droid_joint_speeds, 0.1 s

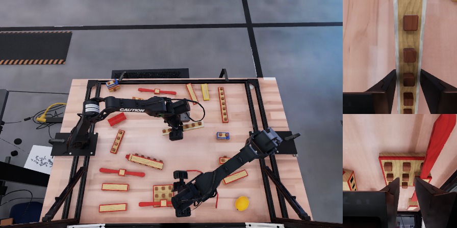R joints 33 127 99 -35 14 -153, -248 7 65, -2 49 -87, -100 -4 0, 19. L joints 9 122 96 -40 8 6, 58 -37 85, -6 -43 -90, -100 0 7, 31. Camera -301 15 1024, 42 0 -91, -1 -100 0

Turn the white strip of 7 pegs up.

[0.00, 0.00, 0.00, 0.00, 0.00, 0.00, 0.77, -0.12, 0.27, 0.37, -0.60, -0.15, 0.00, 1.00]
